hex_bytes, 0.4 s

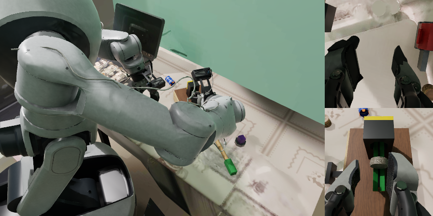R 142 713 731, -25 45 86, 96 0 28, 33. L -53 754 710, 35 86 -37, -81 8 -59, 38. Camera 844, 0 74 67, 100 0 0

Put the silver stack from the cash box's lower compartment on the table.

7D852177A86936A6E4B653AF7B2530800576689ADE
